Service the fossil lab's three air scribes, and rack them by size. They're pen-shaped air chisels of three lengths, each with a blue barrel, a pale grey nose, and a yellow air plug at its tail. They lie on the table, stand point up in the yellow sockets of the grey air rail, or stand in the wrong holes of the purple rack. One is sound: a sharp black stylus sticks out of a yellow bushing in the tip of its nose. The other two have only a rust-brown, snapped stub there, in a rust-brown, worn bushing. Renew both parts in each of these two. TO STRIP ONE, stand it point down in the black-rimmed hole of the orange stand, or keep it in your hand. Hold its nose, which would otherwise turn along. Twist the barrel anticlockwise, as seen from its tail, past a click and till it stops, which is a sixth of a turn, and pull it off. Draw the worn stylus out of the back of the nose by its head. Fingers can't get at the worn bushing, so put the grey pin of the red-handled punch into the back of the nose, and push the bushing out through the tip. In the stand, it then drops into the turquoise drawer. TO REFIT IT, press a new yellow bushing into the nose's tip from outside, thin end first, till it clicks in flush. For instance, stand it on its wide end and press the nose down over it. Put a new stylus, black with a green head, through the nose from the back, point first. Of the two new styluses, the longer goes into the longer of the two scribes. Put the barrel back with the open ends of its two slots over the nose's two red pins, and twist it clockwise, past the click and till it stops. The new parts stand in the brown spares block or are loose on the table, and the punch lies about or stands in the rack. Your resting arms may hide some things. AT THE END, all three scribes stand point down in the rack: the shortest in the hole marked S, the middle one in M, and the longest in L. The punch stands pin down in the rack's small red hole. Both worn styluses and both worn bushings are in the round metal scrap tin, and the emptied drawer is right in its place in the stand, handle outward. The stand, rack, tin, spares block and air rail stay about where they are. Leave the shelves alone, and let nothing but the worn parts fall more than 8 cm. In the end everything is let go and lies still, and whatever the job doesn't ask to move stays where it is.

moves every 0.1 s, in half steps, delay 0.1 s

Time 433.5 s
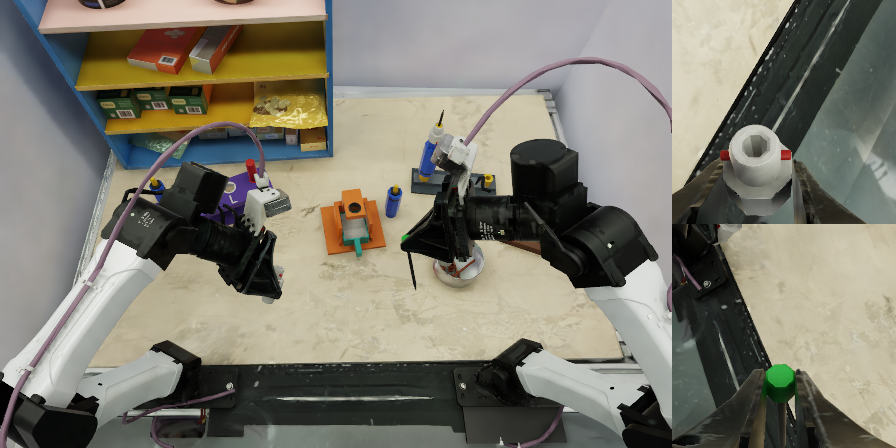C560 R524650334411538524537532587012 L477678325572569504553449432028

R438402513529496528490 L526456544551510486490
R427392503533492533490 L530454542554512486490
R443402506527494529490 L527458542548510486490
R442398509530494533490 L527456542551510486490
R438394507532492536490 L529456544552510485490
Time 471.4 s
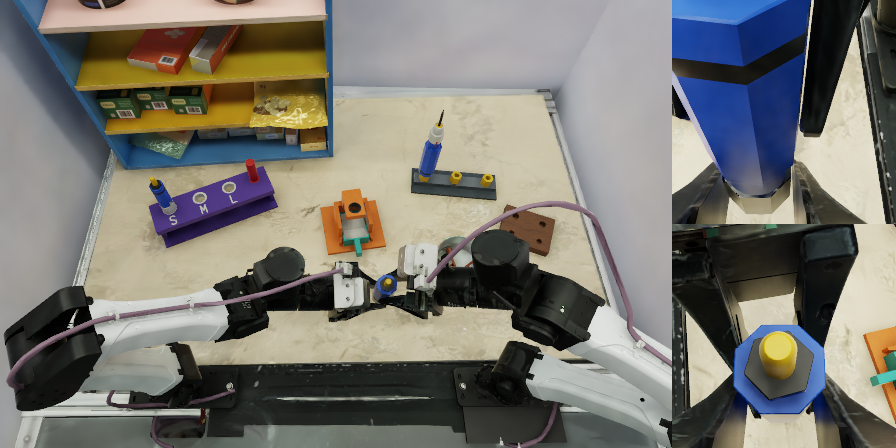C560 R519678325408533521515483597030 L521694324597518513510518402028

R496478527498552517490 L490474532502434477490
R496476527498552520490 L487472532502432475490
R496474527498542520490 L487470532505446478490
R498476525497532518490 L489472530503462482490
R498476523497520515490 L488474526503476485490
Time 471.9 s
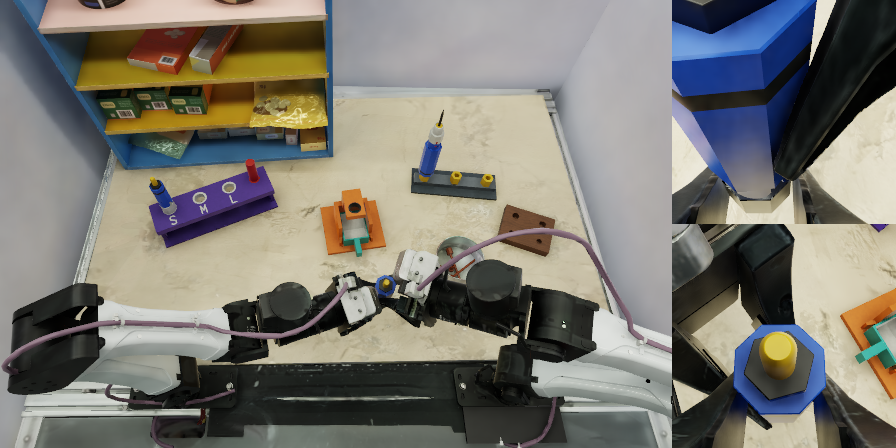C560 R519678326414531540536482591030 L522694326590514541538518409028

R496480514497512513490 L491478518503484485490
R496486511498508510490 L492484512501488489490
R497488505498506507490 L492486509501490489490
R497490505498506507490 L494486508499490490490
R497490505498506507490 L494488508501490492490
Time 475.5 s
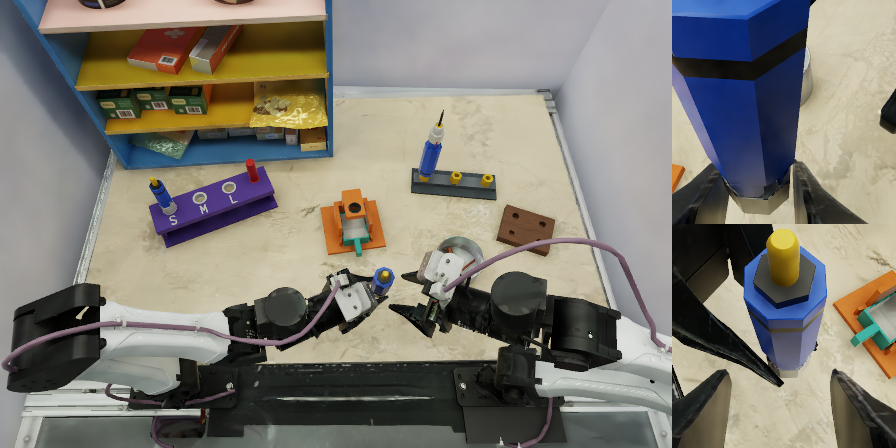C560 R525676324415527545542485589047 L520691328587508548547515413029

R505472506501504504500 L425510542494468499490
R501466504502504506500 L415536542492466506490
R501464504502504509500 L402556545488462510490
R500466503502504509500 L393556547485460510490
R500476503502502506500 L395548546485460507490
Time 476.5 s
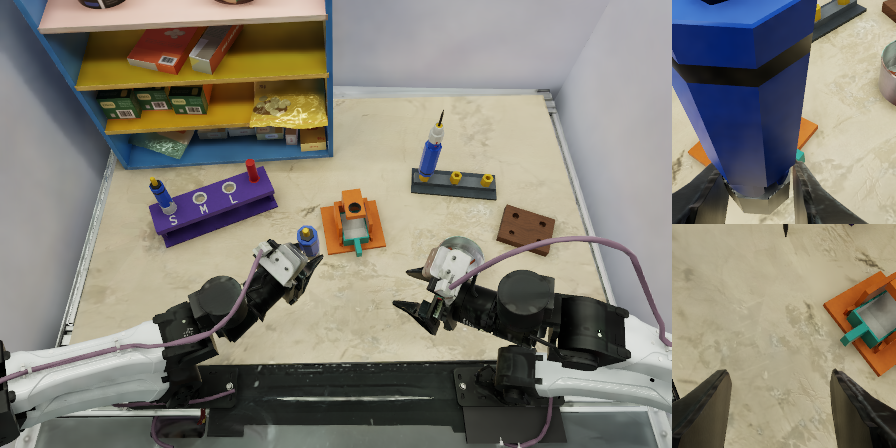C560 R526673324416526547544485588047 L491683343564503577577509436029

L401566538482464510490
L401566538482466510490
L407564536481466508490
L412564535481468508490
L416564534481470505490
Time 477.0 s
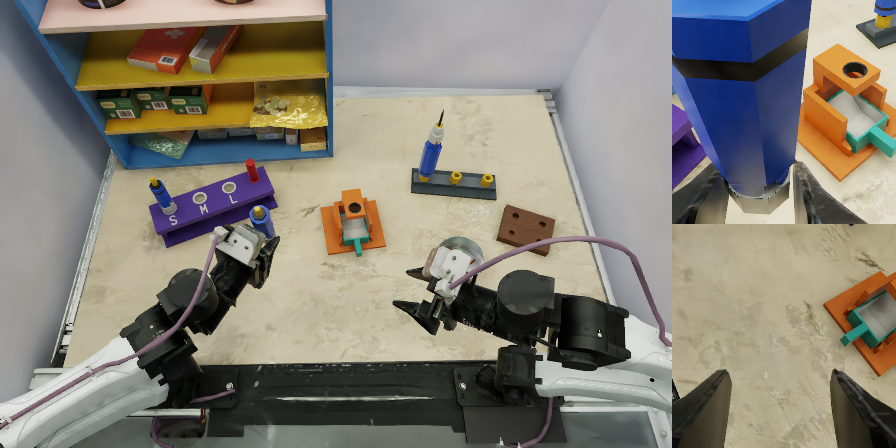C560 R526673324416526547544485588047 L471683352543504590590507457029

L419562534481472505490
L420558535483472501490
L428556532482474500490
L430552535483472498490
L431550536483470496490
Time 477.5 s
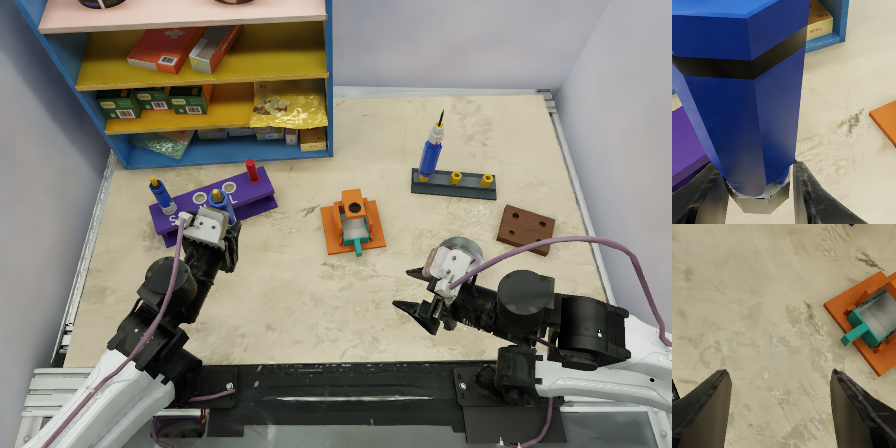C560 R526673324416526547544485588047 L453685360521507597597505478029

L442546533485474494490
L440540540488470492490
L444528542494468490490
L454518538498470491490
L460510539502468490490
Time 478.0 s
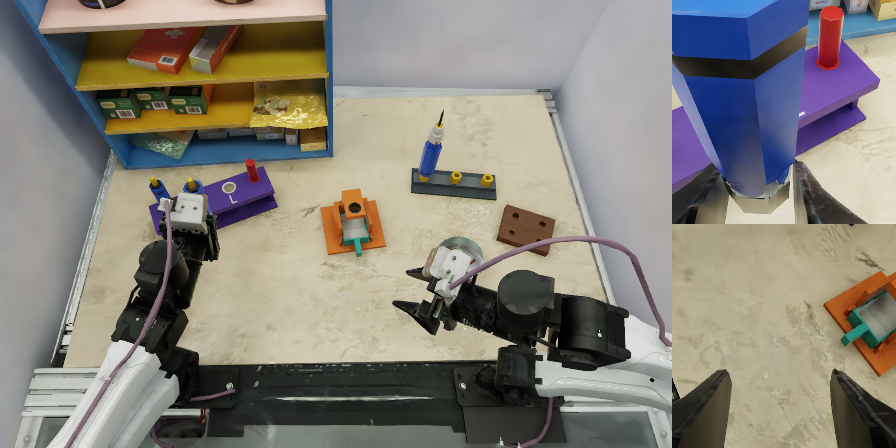C560 R526673324416526547544485588047 L441691366502516599600504497029

L460500536505468491490
L459494535508464488490
L463488531509468489490
L469482528512472490490
L476478528514476491490
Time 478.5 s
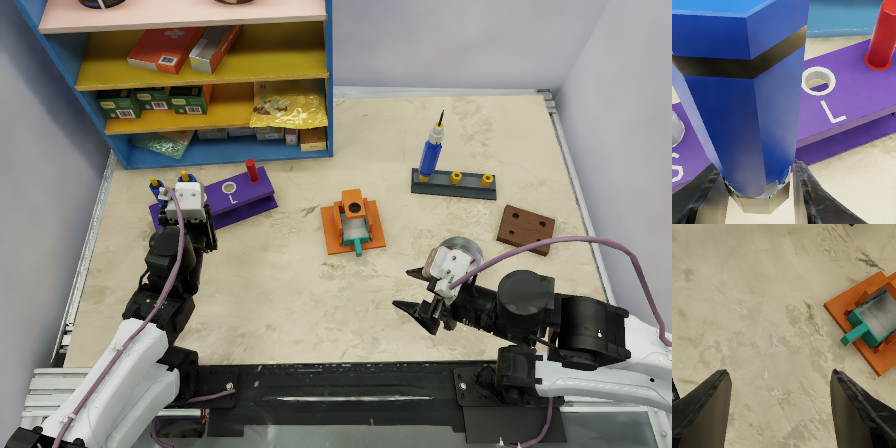C560 R526673324416526547544485588047 L436696372489521597599503511029

L479478528514478491490
L482482528511478491490
L483484527511478491490
L483484527511480491490
L485484520510482494490
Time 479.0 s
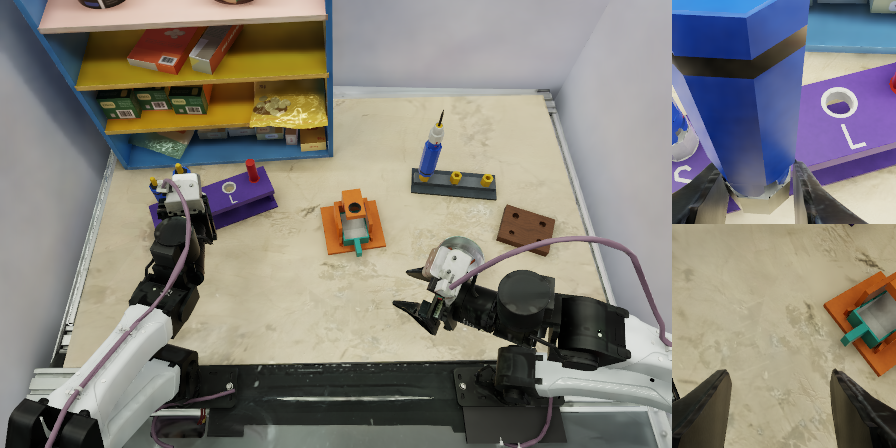C560 R527673324416526547544485588047 L434696376480520596598502520029

L490484513510486494490
L492484509510490494490
L496486508509492492490
L498488507508494494490
L498490507506494495490
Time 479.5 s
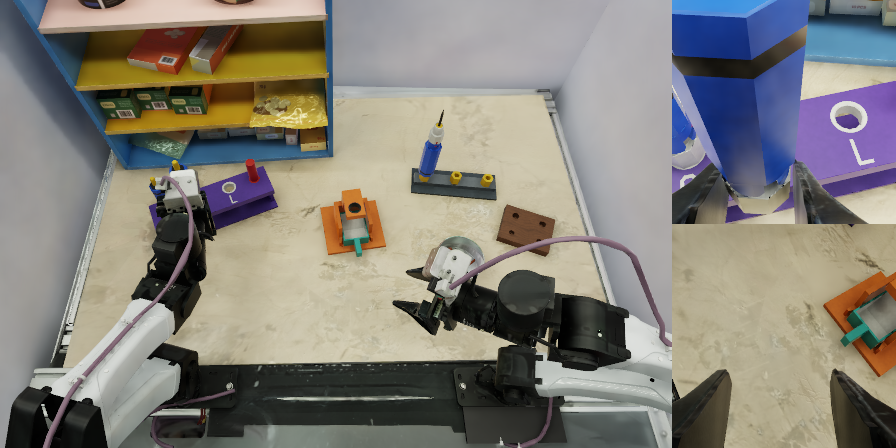C560 R526673324416526547544485588047 L433695377477519595597501523029

L498492507506494495490
L499494506505496496490
L500496503
hold
hold
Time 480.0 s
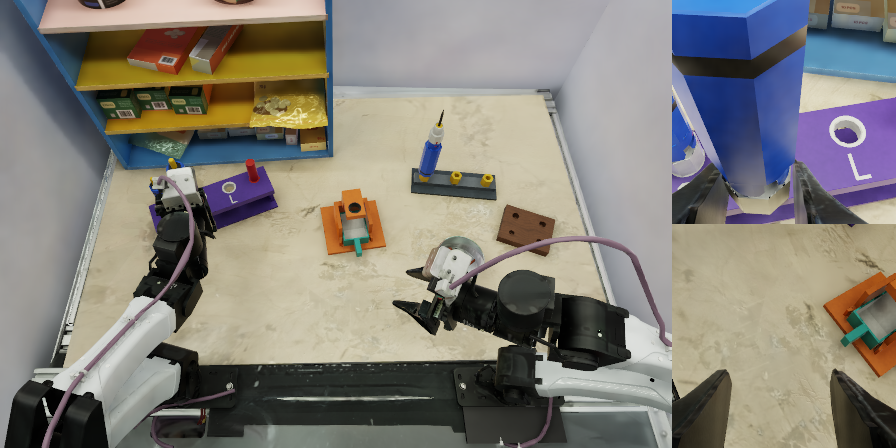C560 R526673324416526547544485588047 L432694378474516595596498526029

hold
hold
L496504517
L488506536
L484506553
L482504559
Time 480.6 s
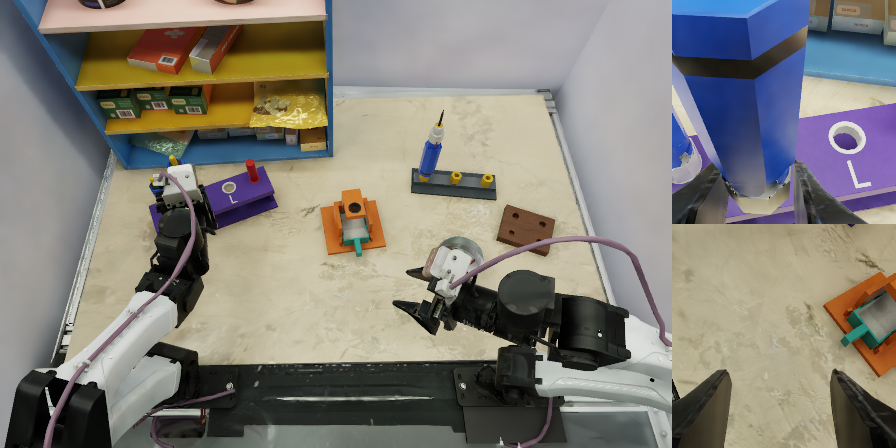C560 R526673324416526547544485588047 L432694381474517595596498527029

L488496557
L494490555506504501490
L494488546506504501490
L494490539506504501490
L495492525504504502490
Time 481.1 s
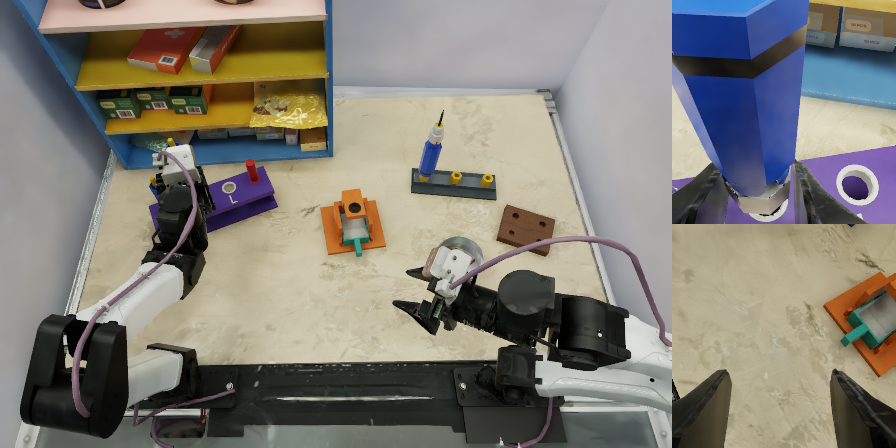C560 R526673324416526547544485588047 L429696391473518594596497528029

L496494514
L498508504
L497520503
L497532503
L496546498
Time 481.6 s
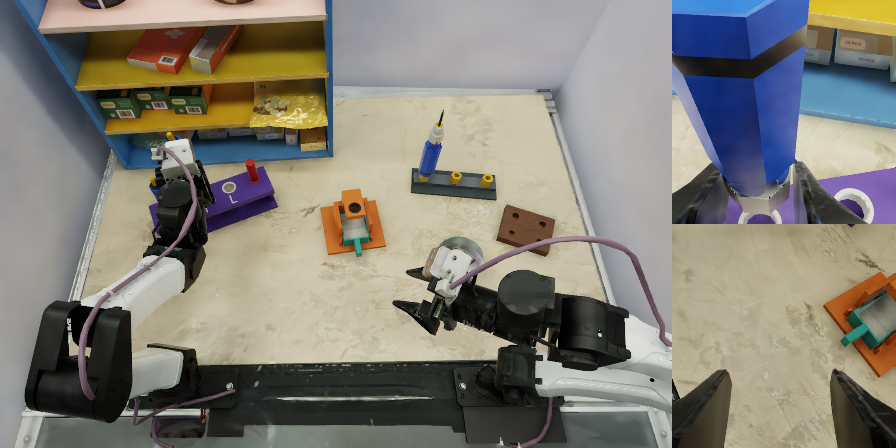C560 R526673324416526547544485588047 L429695394473516595596495528029

L495554491495502504490
L494560487495502504490
L494558487495502504490
L494552487495502504490
L494544487495502504490
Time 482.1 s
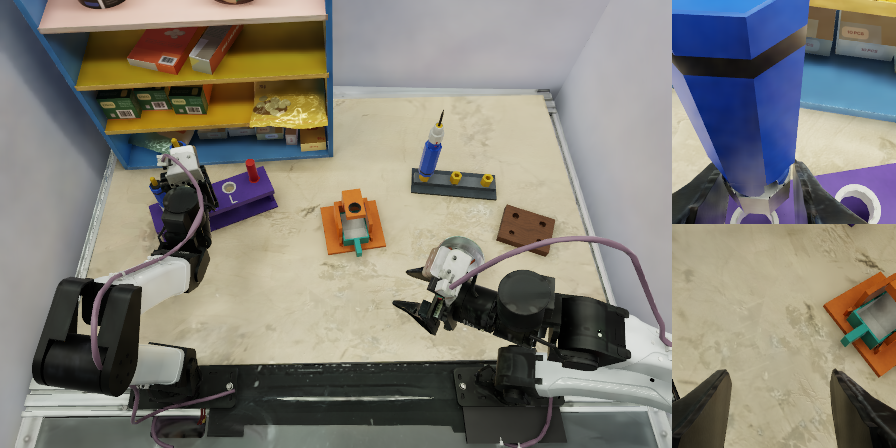C560 R526673324416526547544485588047 L429701395473516595596495528029

L494532487495502504490
L494534487495502504490
L493538485495502504490
L494546484494502505490
L493546482493504504490
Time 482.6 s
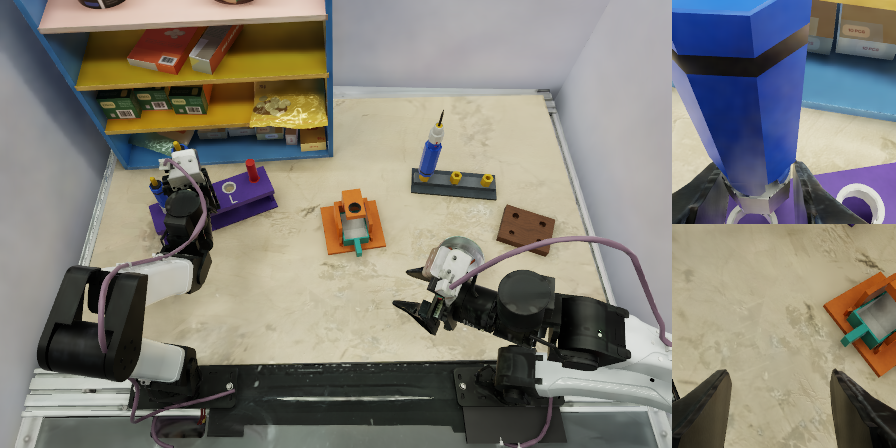C560 R526673324416526547544485588047 L429703395473514595596495528029

L494538484493504504490
L494530484493504504490
L494526484494502505490
L496528483493502504490
L496528483493502504490
L494526484493502504490
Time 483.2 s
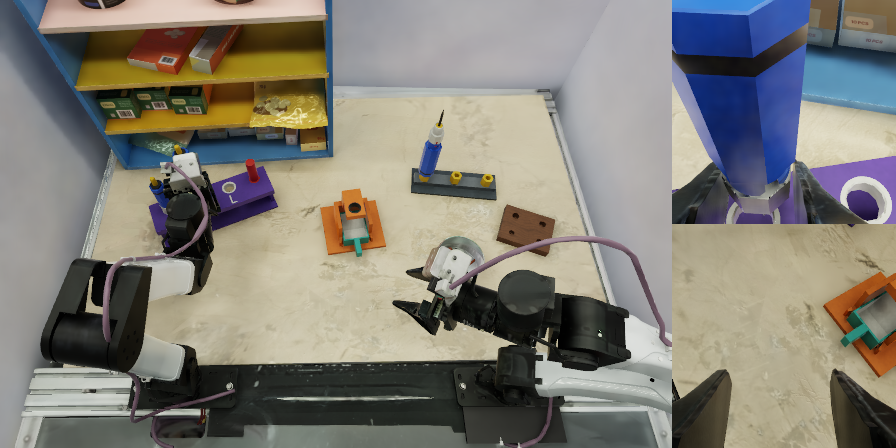C560 R526673324416526547544485588047 L429705395473514595596495528029

L496526485493502504490
L497518490495502504490
L499510496
hold
hold
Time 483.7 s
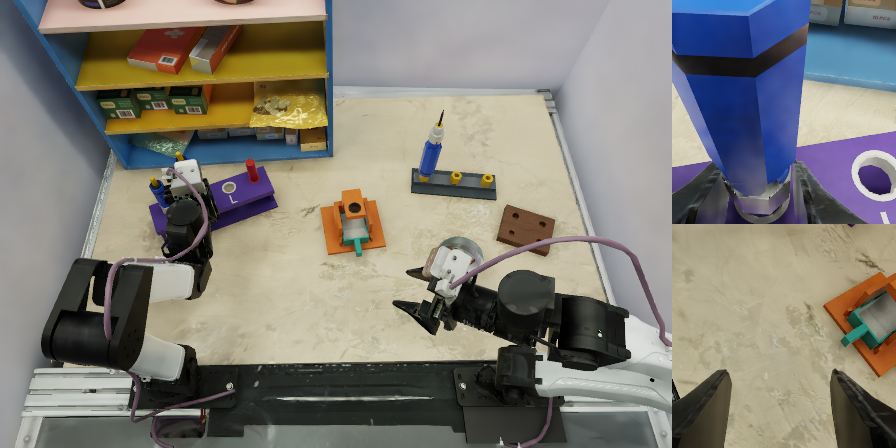C560 R526673324416526547544485588047 L429709393474517595596497527029

hold
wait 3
L498504501
L498508501497500500490
L500512500
L499514498494500499490
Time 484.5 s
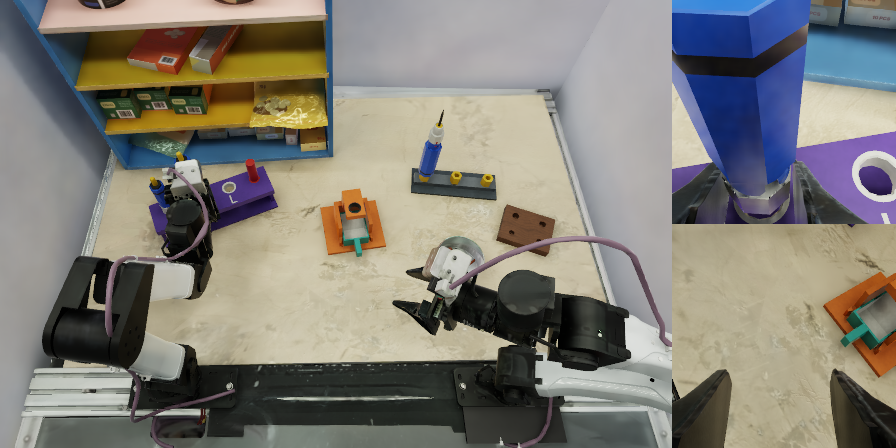C560 R526673324416526547544485588047 L429709393474517595596498527029

L502514499
L502514499494500499490
L502514499
L502510499
L502508499
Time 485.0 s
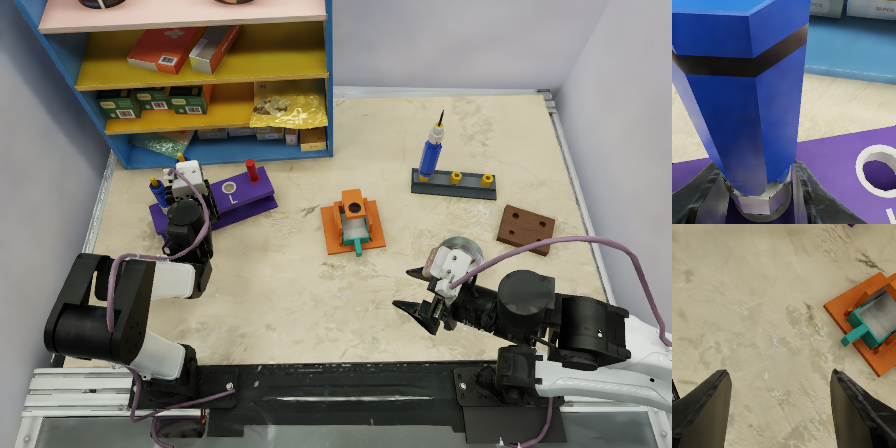C560 R526673324416526547544485588047 L429710393474518595596498527029

L502506499
L502506499
L502506499
L502508499
L500506500
L499506498
L499506498
L502506499
L500506500
L500506500
L499506498
L500506500
L500506500
L500506500
L500506500
L499504498
L499504498
L499504498
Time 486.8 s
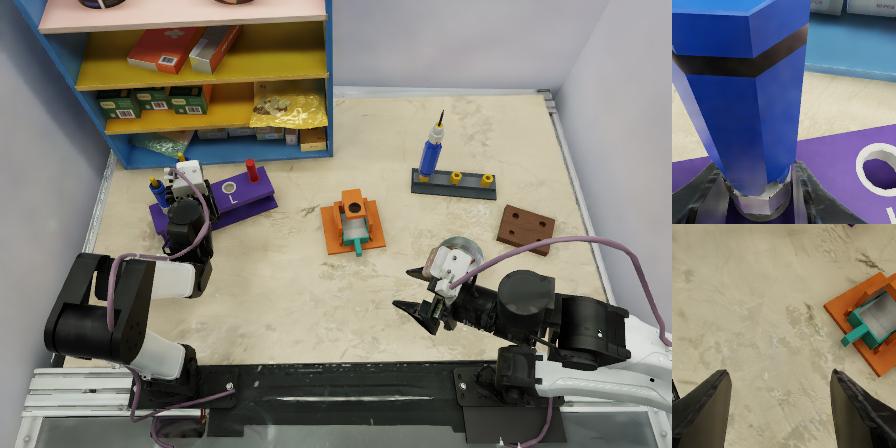C560 R526673324416526547544485588047 L429711393474519595596498527029

L499504498
hold
hold
hold
L500506500
L500510500
L498514501
L500512503
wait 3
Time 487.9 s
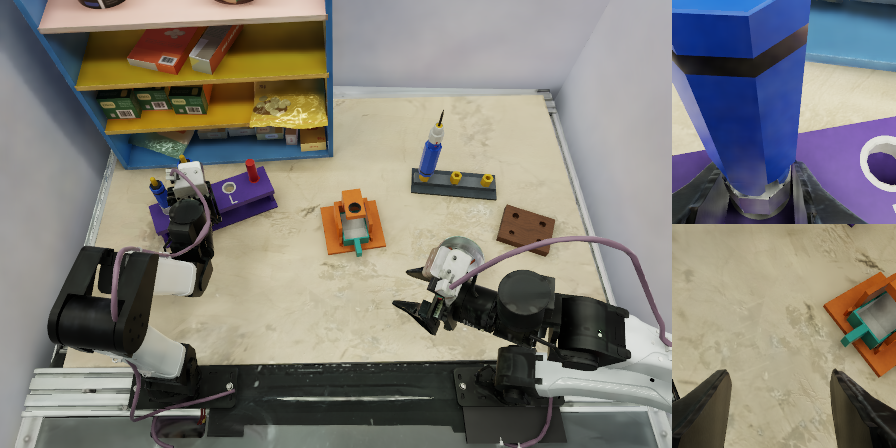C560 R526673324416526547544485588047 L429713393474521594596499526029

hold
L500496500504500499518
L502496499504500499518
L502496499504500499517
L502496499
R510502531500510503500 L507482481
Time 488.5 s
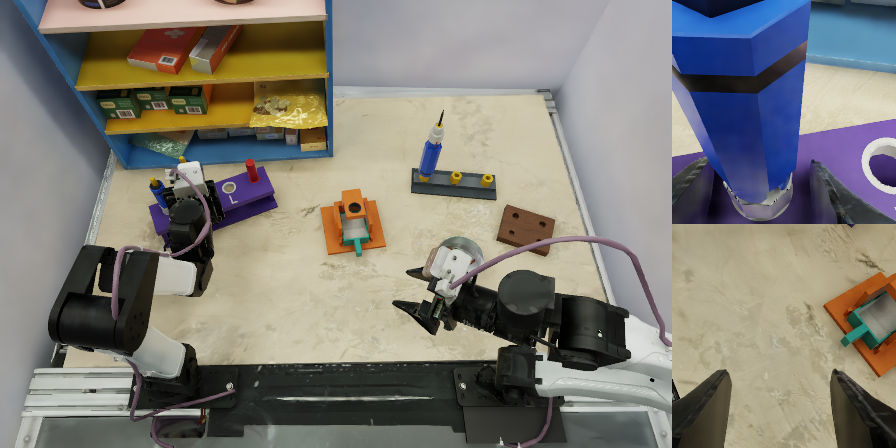C560 R526673324416526547544485588047 L428713394474521594596499527045

R520502559499520506500 L513470463
R519504557501518504500 L512470461
R520510561501518504500 L514462460
R516518557503512503500 L509468461
R518520566503514503500 L508482457
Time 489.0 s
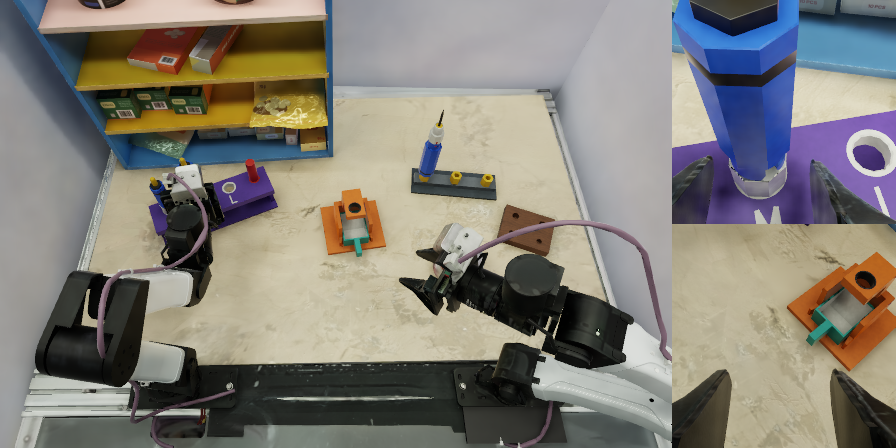C560 R530672333422523558556488582047 L430708389475518595597497526045

R526522578504520505500 L505488465
R520520574504516505500 L502498477
R518522578504514505500 L500510487494500502500
R521524584504516505500 L499510490
R522524586504516505500 L501504492
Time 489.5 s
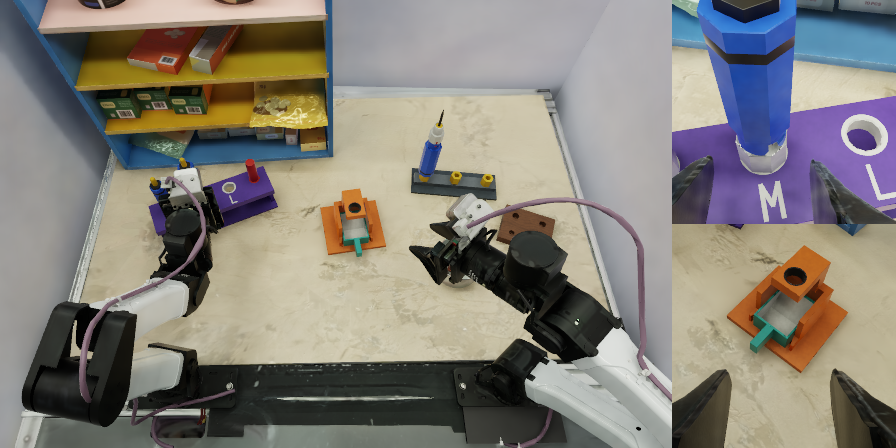C560 R537675349433520571571490570047 L431706385475519595596498526045

R521522584507516505500 L502502493
R522520586507518505500 L502498493
R525520586508520506500 L503494497
R529520588506522508500 L502492499
R530520589508524509500 L503496500
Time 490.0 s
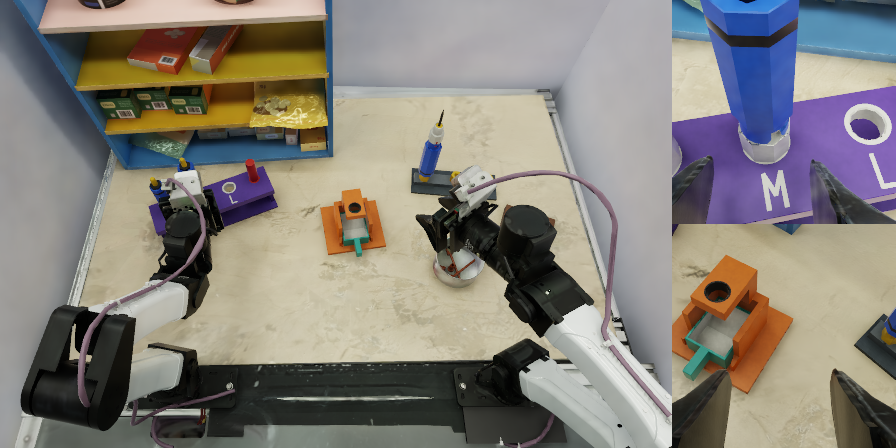C560 R542680365444519580581492558047 L431706384475520595597498526045

R532520591506524510500
R533516590507526512500
R536518593507530512500
R537520591507534512500
R537520589507536512500
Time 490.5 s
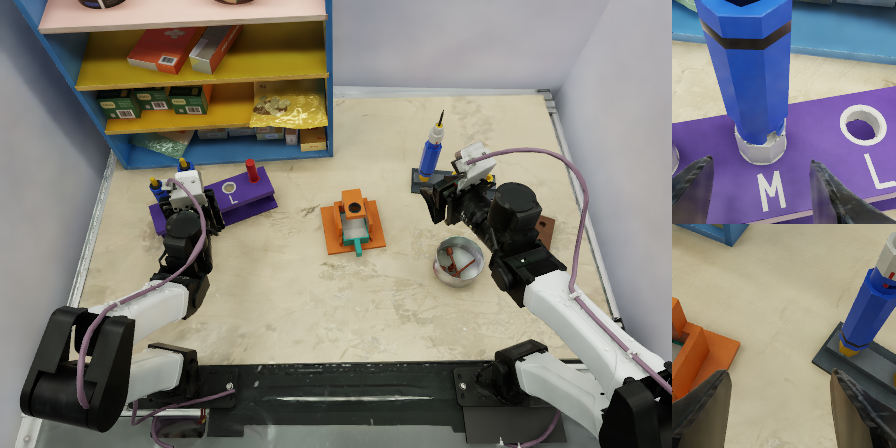C560 R547686382455517588589495546047 L431706384475519595597498526045

R538520586509538514500
R537514579510536512500
R532506570510534512500
R529498559512530511500
R525486552513530510500
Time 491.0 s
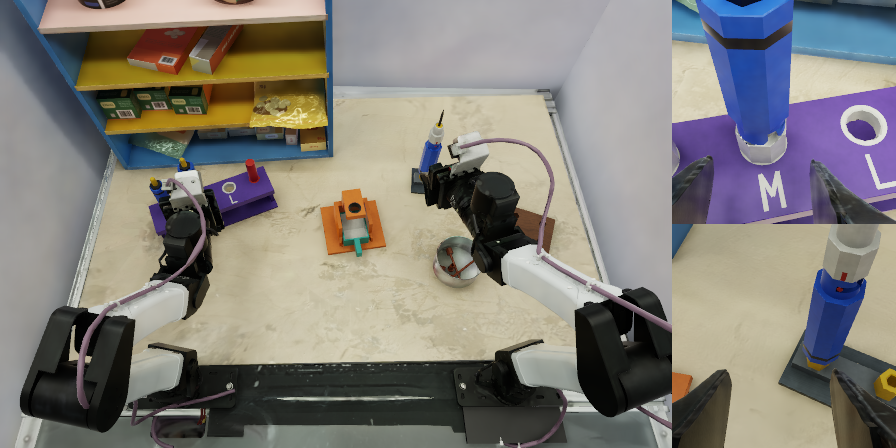C560 R550695394470517594595499530047 L431706384475519595597498526045

R521480547513528510500
R519474544513526510500
R514472538512522508500
R510474534511518509500
R507480530509518508500
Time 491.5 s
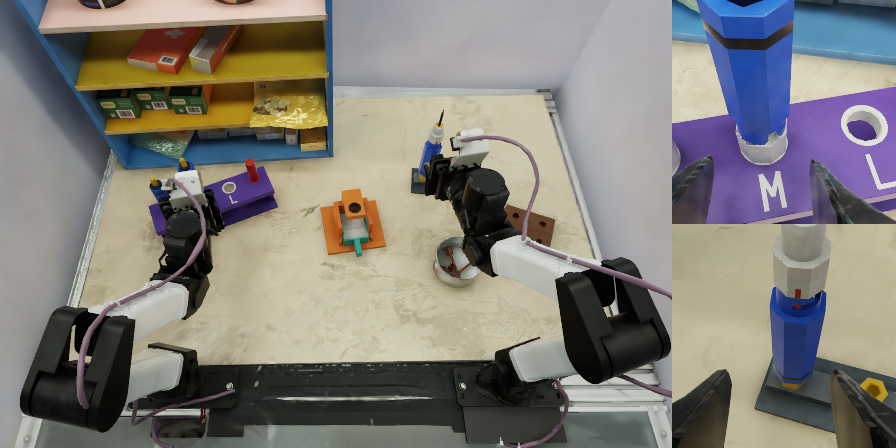C560 R553696401483514598599501517047 L431706384475519595597498526045

R507482530508516506500
R505484527507514505500
R505482522507512505500
R506480516507508505500
R505480512505506503500
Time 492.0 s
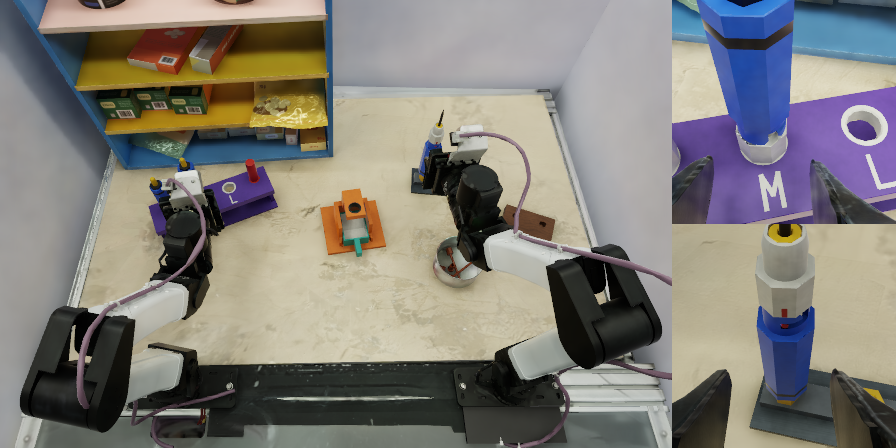C560 R553697404489512599599503511047 L431706384475519595597498526045

R503482510505504503500
R503484510504504502500
R503484510504504502500
R502484509504504502500
R501490507
hold
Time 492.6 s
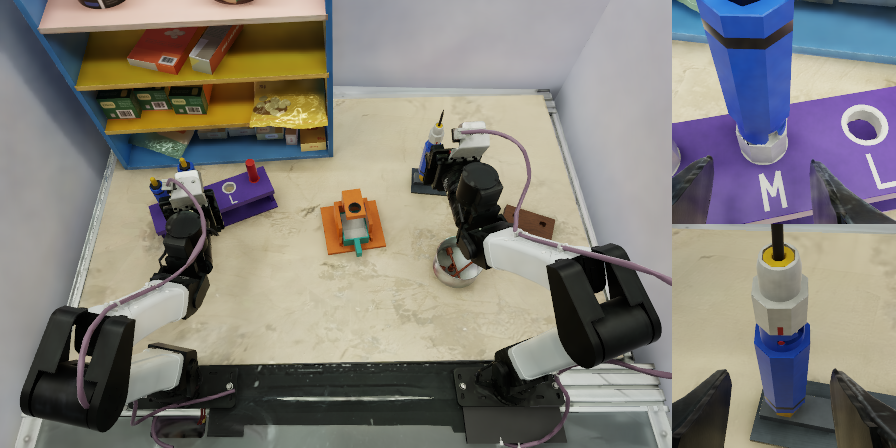C560 R554694405491510599600504509047 L431706384475520595597498526045

hold
hold
hold
hold
R498502517
R498504533499500498500
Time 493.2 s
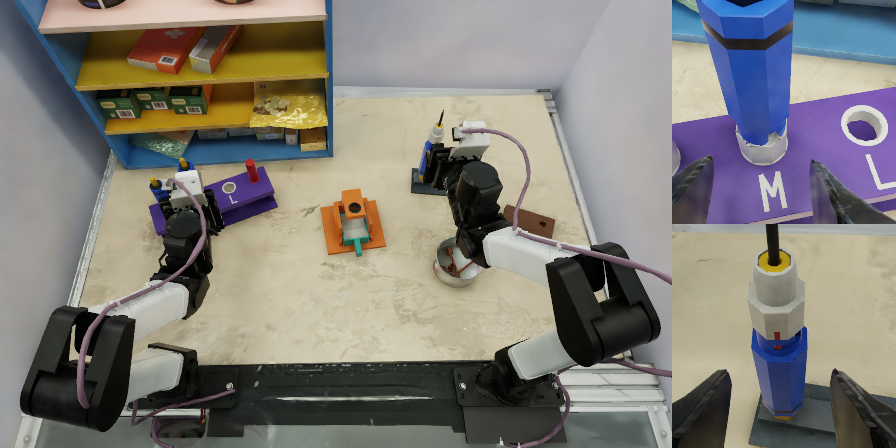C560 R554694405492510599600504508047 L431706384475519595597498526045

R498504535
R500504534
R502502527
R502500527
R505502519
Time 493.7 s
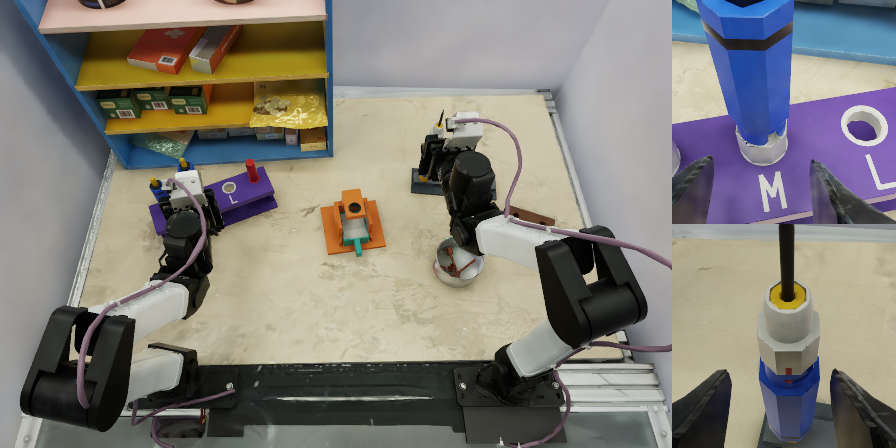C560 R552695411492510599600504508047 L431706384475519595597498526045

R508502516
R507500518
R505498522
R504500523
R504502517
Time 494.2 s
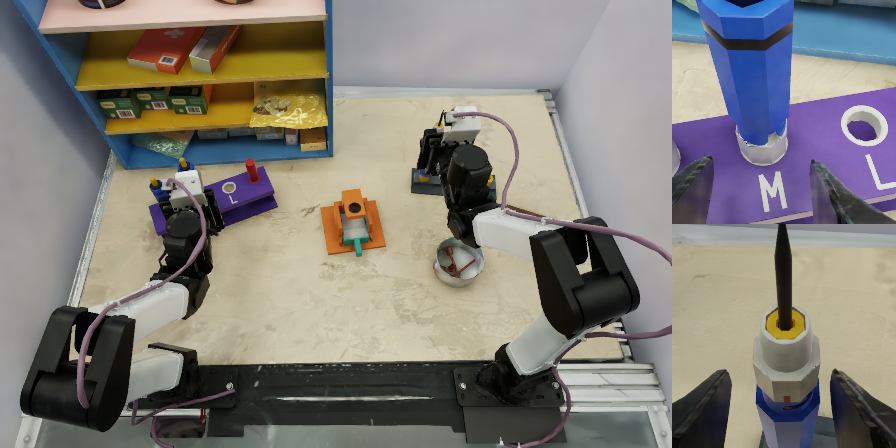C560 R552695415493510599600504507047 L431706384475519595597498526045

R505502512
R505500506
R505498503
R505498503
R505498503
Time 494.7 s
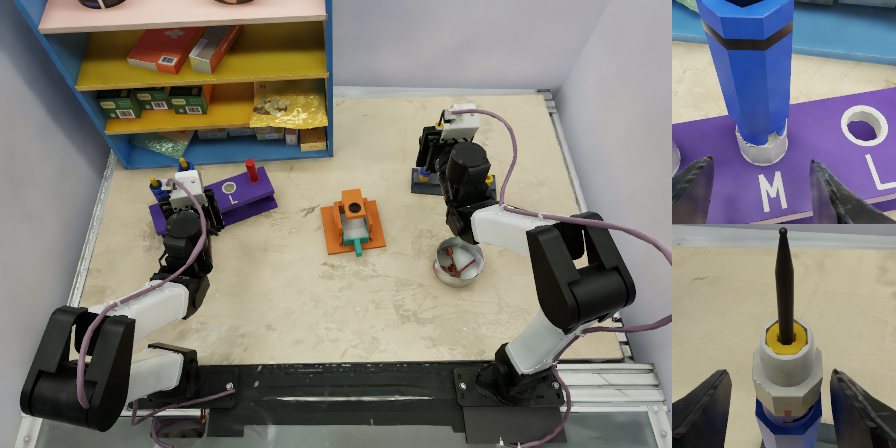C560 R552696416492511599600504507047 L431706384475519595597498526045

R505498503
hold
hold
hold
hold
